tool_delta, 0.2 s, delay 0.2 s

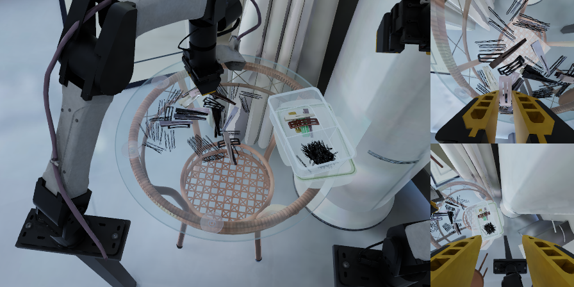R 312 386 439, 7 89 45, 99 -3 -11, 60. L -29 627 570, -3 100 -3, 45 -1 -89, 17. Camera 695, 0 84 55, 100 0 0

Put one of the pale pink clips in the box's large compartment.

R500500500500500500499 L513507487501503500497
